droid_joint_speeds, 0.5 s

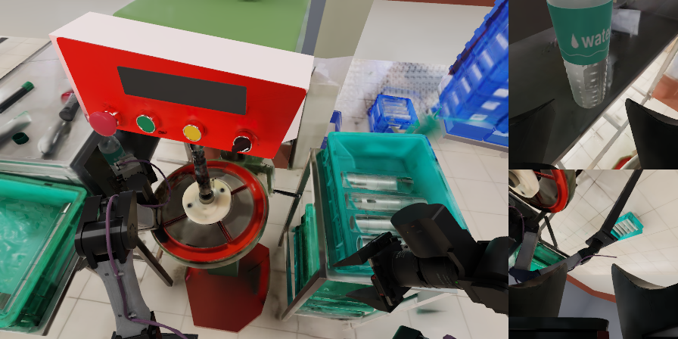R joints 44 60 84 -85 -7 105, 111 -125 293, 26 43 -87, -80 -41 -44, 56. L joints 13 123 55 67 -27 0, 502 507 89, 76 65 -2, 65 -76 -1, 87. Camera -48 70 805, 64 -1 -77, 2 -100 3

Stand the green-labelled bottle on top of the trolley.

[0.00, 0.00, 0.00, 0.01, 0.00, 0.00, 0.35, 0.05, 0.09, 0.15, -0.06, 0.03, 0.00, 0.06]
